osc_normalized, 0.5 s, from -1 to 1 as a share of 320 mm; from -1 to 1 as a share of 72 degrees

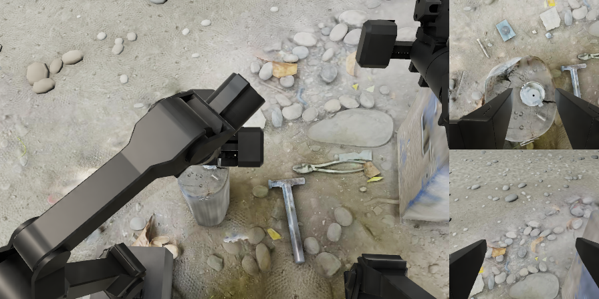R 359 -239 383, 86 -3 -51, -3 -100 1, 86. L 212 71 236, 33 -3 -95, 1 -100 3, 39. Camera -39 28 881, 36 2 -93, 3 -100 -1

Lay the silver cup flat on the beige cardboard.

[0.000, 0.000, 0.000, 0.000, 0.000, 0.000, -1.00, -0.010, -0.005, -0.082, 0.023, 0.018, 0.006, 0.04]
